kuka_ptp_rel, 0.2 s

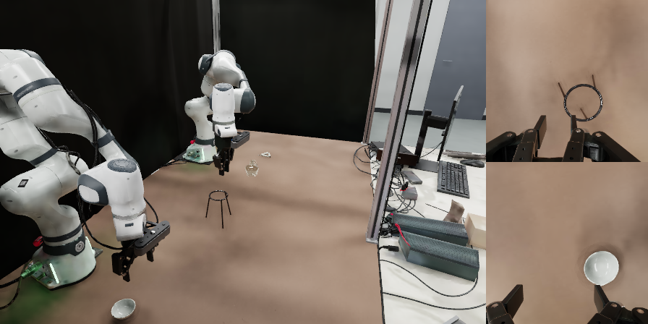R joints -2 -25 0 -173 0 147 6, 296 -539 105, -2 0 -100, -17 -99 1, 88. L joints -28 30 -37 -90 19 113 -60, 366 -39 225, -2 0 -100, -14 -99 0, 36. Camera 826 -1097 767, -31 86 -40, 94 33 0

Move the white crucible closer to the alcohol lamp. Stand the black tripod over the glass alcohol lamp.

R: PTP_REL {A1 -2.78, A2 1.39, A3 -2.92, A4 0.01, A5 -2.50, A6 1.30, A7 -3.27}
L: PTP_REL {A1 -3.46, A2 3.70, A3 0.80, A4 4.55, A5 1.34, A6 -1.11, A7 -1.13}
L: GRIP(35.8)
